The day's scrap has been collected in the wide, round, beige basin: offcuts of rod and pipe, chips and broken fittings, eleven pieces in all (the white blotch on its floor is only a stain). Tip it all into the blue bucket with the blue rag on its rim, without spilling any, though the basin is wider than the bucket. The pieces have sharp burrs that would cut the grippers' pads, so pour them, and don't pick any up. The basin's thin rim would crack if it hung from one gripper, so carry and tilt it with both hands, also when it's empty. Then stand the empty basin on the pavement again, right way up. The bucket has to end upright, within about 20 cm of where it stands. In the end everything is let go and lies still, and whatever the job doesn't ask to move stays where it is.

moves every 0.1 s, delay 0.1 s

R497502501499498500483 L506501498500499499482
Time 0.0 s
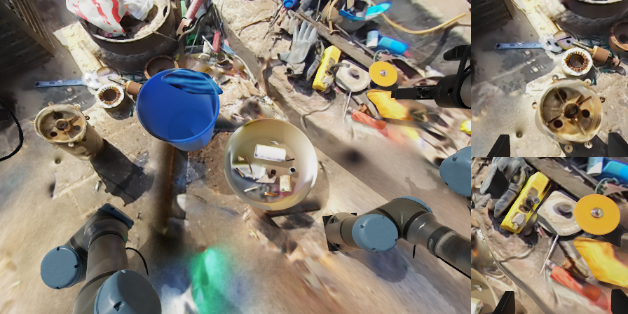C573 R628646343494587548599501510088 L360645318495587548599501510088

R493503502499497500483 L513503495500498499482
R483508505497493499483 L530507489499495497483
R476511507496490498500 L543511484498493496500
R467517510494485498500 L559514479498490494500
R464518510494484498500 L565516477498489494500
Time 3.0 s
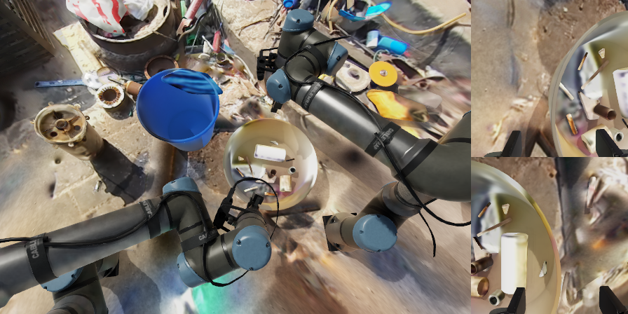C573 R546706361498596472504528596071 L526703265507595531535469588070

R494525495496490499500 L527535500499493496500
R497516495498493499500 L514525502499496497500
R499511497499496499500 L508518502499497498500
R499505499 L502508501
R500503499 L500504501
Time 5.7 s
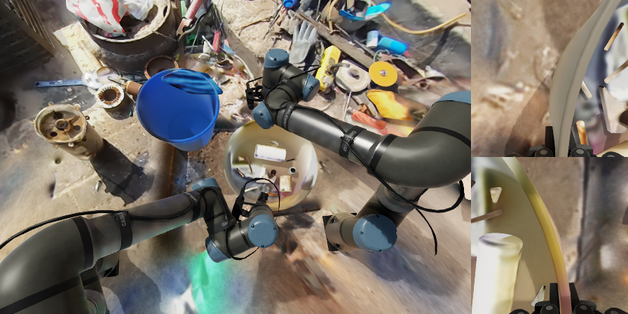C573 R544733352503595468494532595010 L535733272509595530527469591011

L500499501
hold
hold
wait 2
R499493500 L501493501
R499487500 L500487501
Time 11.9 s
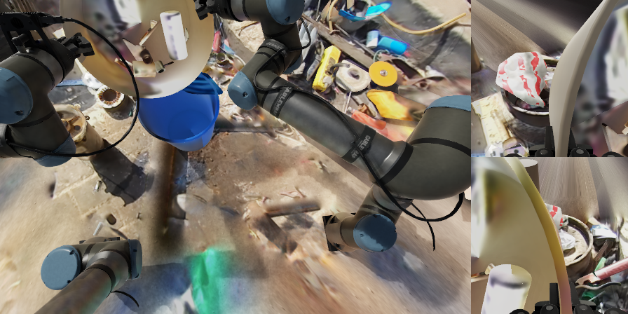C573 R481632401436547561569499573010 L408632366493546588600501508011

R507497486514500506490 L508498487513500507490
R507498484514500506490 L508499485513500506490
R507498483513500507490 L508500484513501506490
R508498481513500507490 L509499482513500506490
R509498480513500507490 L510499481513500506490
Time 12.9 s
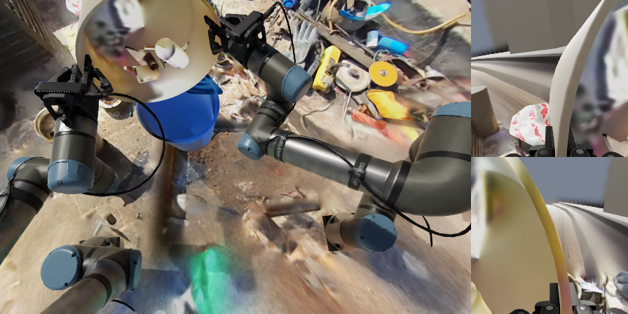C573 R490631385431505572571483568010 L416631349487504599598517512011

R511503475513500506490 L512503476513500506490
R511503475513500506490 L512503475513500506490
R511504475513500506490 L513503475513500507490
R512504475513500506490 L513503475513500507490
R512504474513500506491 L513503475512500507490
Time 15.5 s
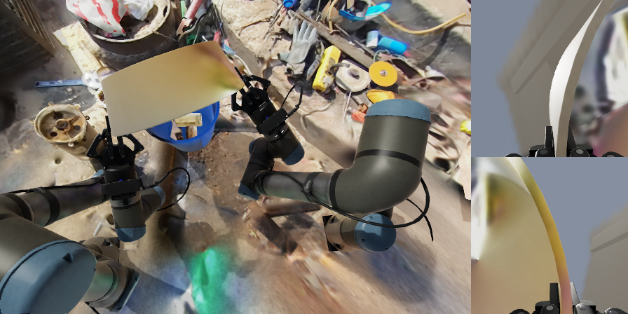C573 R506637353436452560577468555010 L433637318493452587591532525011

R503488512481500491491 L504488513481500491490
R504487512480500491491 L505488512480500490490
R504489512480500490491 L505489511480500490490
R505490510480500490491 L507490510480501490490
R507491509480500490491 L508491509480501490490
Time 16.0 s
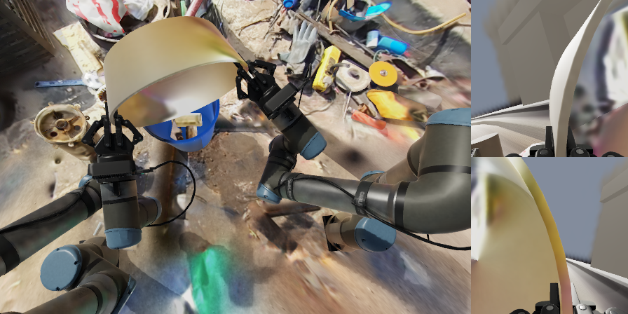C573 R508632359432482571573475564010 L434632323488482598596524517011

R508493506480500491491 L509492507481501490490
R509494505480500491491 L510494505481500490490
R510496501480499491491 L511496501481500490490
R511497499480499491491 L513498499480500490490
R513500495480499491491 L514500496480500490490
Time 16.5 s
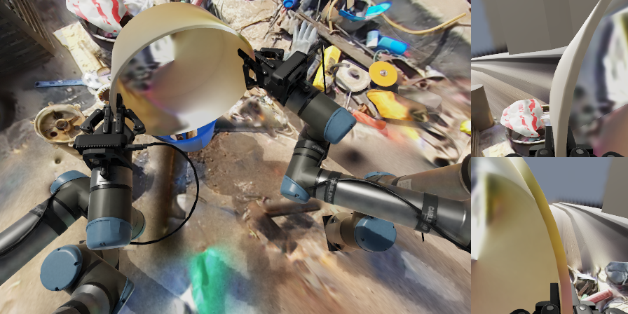C573 R512631361431516571570486570010 L439630325488515598599513510011

R514500494480500491491 L515502494480500490490
R516503491480500491491 L517505491480500490490
R517505490480500491491 L518506489480500490490
R519508487480500491491 L520509486480500490490
R519510485480499491491 L521511484481500490490
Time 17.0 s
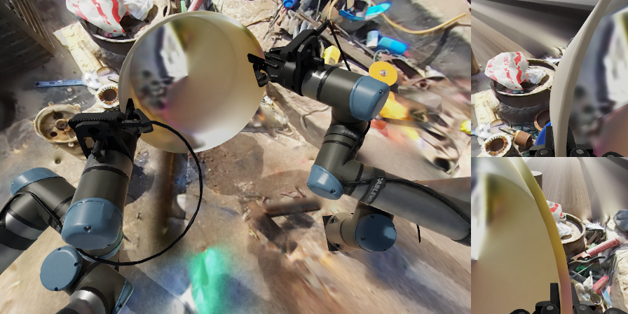C573 R519633357436547561569498573010 L446633321492547588600501509011

R521513483480499491491 L523514481481500490490
R522515481480499491491 L524515479481499490490
R524518478481499491491 L526518476480499489490
R525520476481499490491 L528521474480499490490
R527524474481498490491 L530525470481499490490
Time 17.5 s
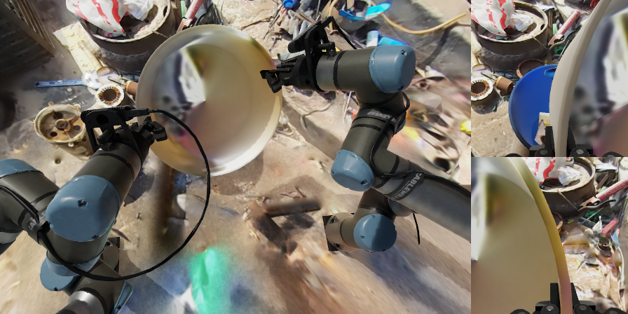C573 R529641348445573541568510572009 L456641311501572569599488511011

R528525472481498491491 L531527468481498490490
R529530470481498491491 L533530466482498490490
R530531469482499491491 L533532465482498490490
R530536467483499491491 L534537463483498490490
R531540466483498491491 L534540462483498490490
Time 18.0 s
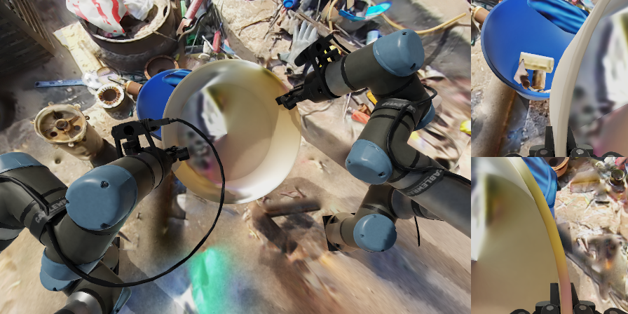C573 R542655335457589516569521569009 L471655296511588546596478519011

R530545466483498491491 L534545462483498491490
R528547467483498491491 L533548462484499491490
R524554469486499492491 L528554466486499492490
R521558472487498493491 L525558469487499492490
R515564478490499495491 L518563476490499494490
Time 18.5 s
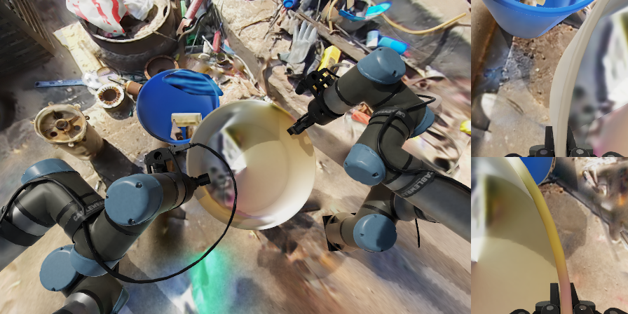C573 R555678320469595493570528565009 L484678280522595523592471528011

R511566483492499496491 L514566481492499495490
R505568488495500498491 L507568487496499497490
R502568491496499498491 L504568490497499498490
R498565495 L500565494
R498562497 L499562497
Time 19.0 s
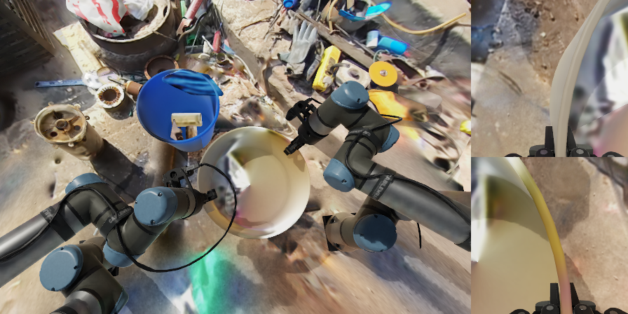C573 R557709315474595484571530564010 L487709273527595516590469532011

R498554498 L498553499
R498548498 L498547500
R498537499 L499536501
R499531500 L499530501
R499519500 L500519501
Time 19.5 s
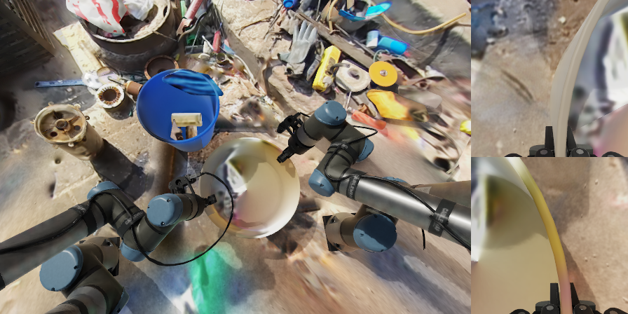C573 R557729315474595484571530564010 L486729273527595516590469532011

R499513500 L500512501
R500505499 L500505501
R499503500 L500502501
hold
hold
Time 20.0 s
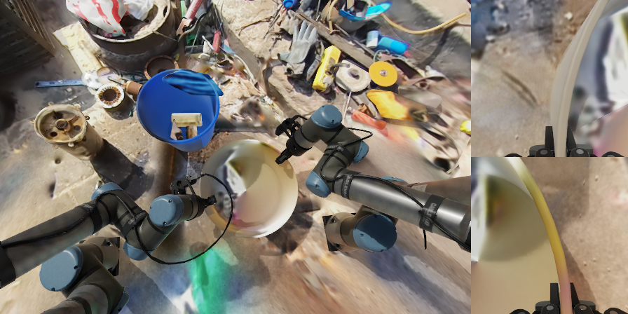C573 R556732315474595484571530564010 L486732273527595516590469532011

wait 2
R500501500500500500514 L501501501500500499514
R500502500500500500509 L501502501500500499508
R500501500501500500526 L501501501500500499525
R501501500501500500517 L499501500500500501516
R503493501500500500536 L497493498500500501535
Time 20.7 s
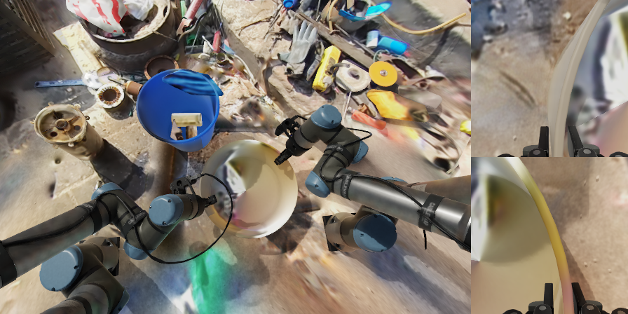C573 R556732314474595484571530564032 L487732273528595516589468532028

R505486503500500500523 L495486497500500501528
R508470506500500500534 L491471495500500500534
R511461507501500500521 L488461494500500500526
R514451509501501500515 L486451493500500500514
R515449509 L485449492
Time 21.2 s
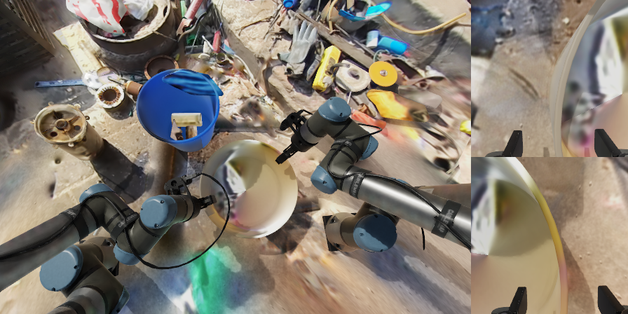C573 R560720316474595484571530564070 L483719271527595515590469532070

R513454509 L487455493
R511462508 L489462494
R507475505 L493475497
R505483503 L495483498
R502493501 L498493499
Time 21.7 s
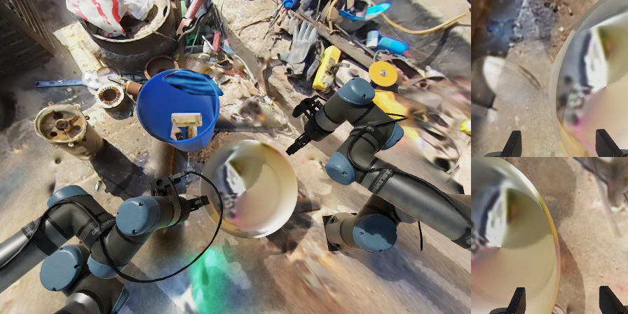C573 R564704319474595484571530563070 L478704268527595515590469532070

R502497501 L499497499
hold
hold
hold
hold
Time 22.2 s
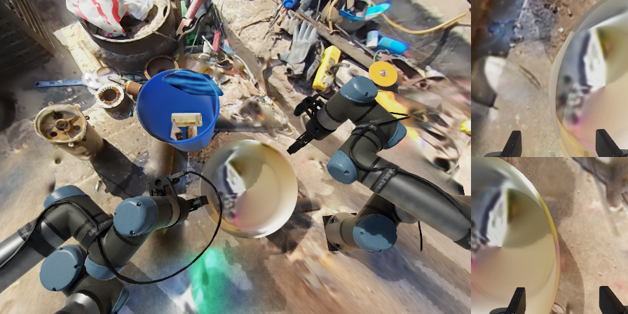C573 R564703320474595484571530564070 L478703268527595516590469532070

hold
hold
hold
hold
hold
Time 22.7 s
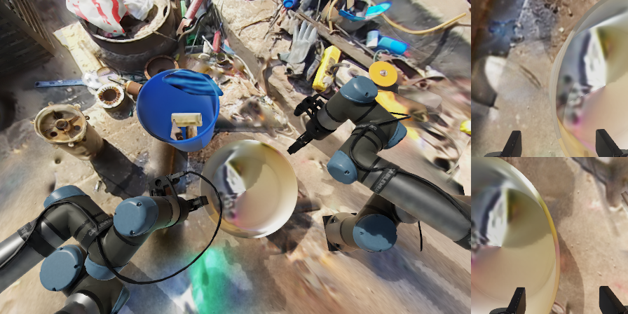C573 R565703320474595484571530564070 L478703268527595515590469532070

hold
hold
hold
hold
hold
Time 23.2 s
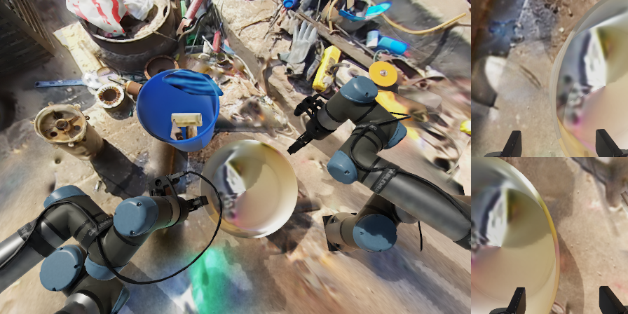C573 R565703320474595485571530564070 L478703268527595516590469532070

done
